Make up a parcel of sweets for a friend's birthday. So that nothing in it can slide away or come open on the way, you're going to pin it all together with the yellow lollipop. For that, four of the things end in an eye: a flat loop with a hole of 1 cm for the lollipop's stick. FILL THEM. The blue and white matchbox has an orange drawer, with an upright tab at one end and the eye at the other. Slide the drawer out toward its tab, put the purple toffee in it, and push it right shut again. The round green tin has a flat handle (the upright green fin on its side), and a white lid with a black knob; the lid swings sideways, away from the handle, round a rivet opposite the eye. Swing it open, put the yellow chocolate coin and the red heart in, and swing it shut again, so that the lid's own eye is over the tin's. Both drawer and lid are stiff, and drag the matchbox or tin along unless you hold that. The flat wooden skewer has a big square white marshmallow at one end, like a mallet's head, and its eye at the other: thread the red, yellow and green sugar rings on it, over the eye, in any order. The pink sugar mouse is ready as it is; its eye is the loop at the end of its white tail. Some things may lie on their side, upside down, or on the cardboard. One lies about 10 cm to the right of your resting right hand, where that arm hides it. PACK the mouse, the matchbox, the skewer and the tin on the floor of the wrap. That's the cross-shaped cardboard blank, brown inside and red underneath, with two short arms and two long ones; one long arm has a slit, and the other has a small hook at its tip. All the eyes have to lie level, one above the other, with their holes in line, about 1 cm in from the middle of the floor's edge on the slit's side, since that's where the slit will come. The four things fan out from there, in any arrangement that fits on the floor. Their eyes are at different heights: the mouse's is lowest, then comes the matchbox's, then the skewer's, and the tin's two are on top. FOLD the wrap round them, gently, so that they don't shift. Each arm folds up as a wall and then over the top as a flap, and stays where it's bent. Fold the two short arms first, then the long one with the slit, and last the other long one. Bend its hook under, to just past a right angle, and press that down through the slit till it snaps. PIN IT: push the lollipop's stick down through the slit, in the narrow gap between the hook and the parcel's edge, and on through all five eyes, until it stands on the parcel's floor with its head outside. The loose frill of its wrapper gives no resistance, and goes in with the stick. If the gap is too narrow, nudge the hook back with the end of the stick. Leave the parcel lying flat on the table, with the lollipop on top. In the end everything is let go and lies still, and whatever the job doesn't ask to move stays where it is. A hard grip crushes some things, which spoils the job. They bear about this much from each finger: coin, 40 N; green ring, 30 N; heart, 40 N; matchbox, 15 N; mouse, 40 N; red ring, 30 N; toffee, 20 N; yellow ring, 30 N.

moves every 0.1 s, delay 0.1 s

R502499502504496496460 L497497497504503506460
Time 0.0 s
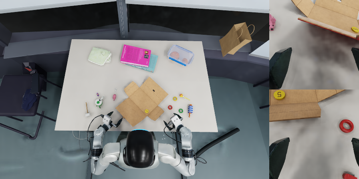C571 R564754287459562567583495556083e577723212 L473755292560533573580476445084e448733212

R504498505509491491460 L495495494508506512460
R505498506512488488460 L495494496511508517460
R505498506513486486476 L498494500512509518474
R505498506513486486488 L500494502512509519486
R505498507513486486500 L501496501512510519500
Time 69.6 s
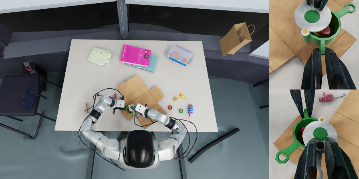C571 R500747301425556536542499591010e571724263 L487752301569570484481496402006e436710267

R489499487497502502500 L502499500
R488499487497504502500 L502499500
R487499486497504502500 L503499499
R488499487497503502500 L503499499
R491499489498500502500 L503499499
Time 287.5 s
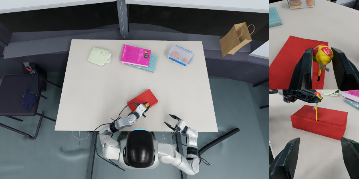C571 R557739283419517557558501582054e581719214 L528738308569529567570499429024e457739260

L500498499
L501498500
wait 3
L501501500
L501502500501500500490
L501504500
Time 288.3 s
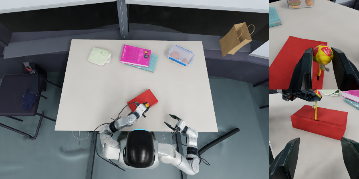C571 R557739283419517557558501582054e581719214 L528738308569529566570498428024e457738261

L500505501
L499506502
L499505502
L499507501
L499510500
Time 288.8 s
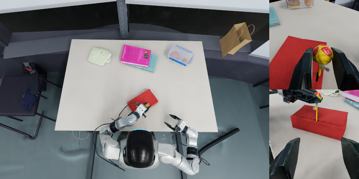C571 R557739283419517557558501582054e581719214 L528739308570528566569498428024e457739260

L498511500
L498514500
L500500500500500500490
hold
hold
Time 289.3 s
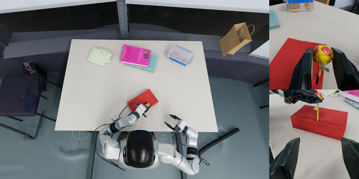C571 R557739283419517557558501582054e581719214 L529739308570525567569497428024e456739259

hold
hold
hold
L498501500
L496500500498500503490
L497499500
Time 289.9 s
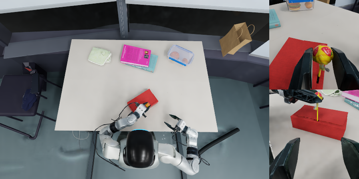C571 R557739283419517557558501582054e581719214 L528739308570526567569498428024e457739259

hold
hold
L501498501
L501497501
L501498501
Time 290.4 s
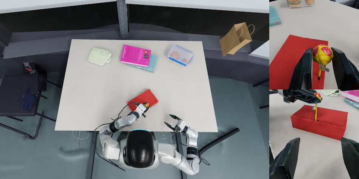C571 R557739283419517557558501582054e581719214 L527739308569529566569498428024e456739260

hold
hold
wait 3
L500502500
L500504500
L500506499
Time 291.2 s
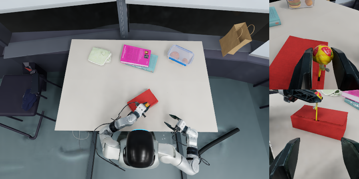C571 R557739283419517556558501582054e581719214 L528739308569529566569498428024e456738260

L499507500
L499508500
L499509500
L500508500
L500508500
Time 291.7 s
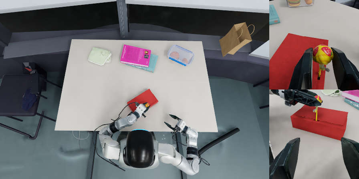C571 R557739283419517556558501582054e581719214 L528741308570529566569498428024e456739259

L499509500
L499508499
L499508499
L500509500
L500508500
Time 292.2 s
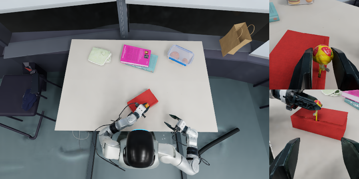C571 R557739283419517556558501582054e581719214 L528744308569529566569498428024e456740257

L500508500
L499509500
L499508500
L499508499
L499508499
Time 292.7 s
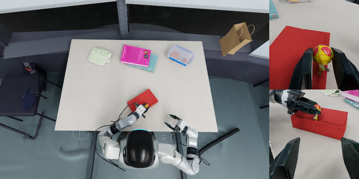C571 R557739283419517556558501582054e581719214 L528748309569529566569498428024e456740256

L499508499
L500508499
L500509499
L500508500
L499508500
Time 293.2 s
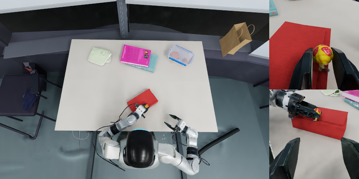C571 R557739283419517556558501582054e581719214 L528751309569529566569498428024e455741255

L499509499
L499510499
L499510498
L500500500500500500490
L500500500
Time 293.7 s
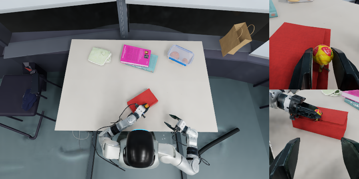C571 R557739283419517556558501582054e581719214 L528751309570526566569498428024e456741254

hold
hold
hold
L500501499500500500524
L500501499500500500524
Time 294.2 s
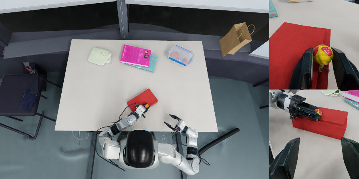C571 R557739283419517556558501582054e581719214 L528751309570526566569498428026e456741254

L500500500500500500517
hold
hold
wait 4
L491494491
L482488483
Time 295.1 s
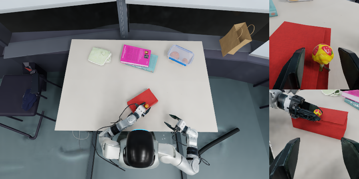C571 R557739283419517556558501582054e581719214 L528751309570526566569498428046e455741254

L478481476
L479478475
L480476475
L480476476
L480475476
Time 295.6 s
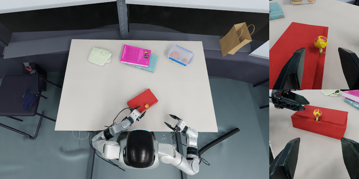C571 R557739283419517556558501582054e581719214 L518744300569526567570499428046e445737248

L480476476
L487484483
L495492491
L500499497
L500503498
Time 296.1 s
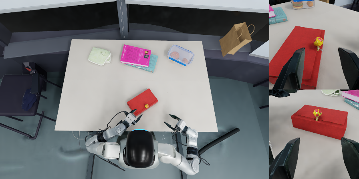C571 R557739283419517556558501582054e581719214 L512736294570524567569499428046e439733243

L500503498
L500503498
L500503499
L500502499
L499502499
hold
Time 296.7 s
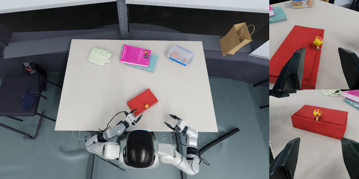C571 R557739283419517556558501582054e581719214 L512736294570525567569498428046e439733243

hold
hold
hold
hold
hold
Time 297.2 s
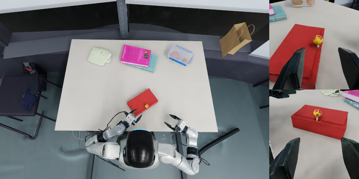C571 R557739283419517556558501582054e581719214 L511737293570526567569498428046e438732243

hold
hold
hold
hold
hold
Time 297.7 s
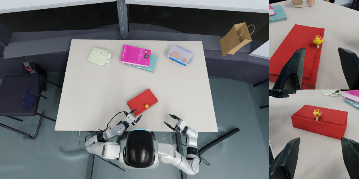C571 R557739283419517556558501582054e581719214 L511736293570526567569498428046e438732243

hold
hold
hold
hold
hold
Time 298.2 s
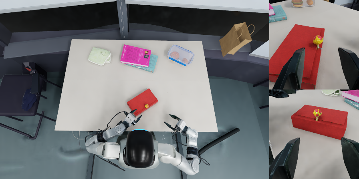C571 R557739283419517556558501582054e581719214 L511736294570526567569498428046e438732243

done
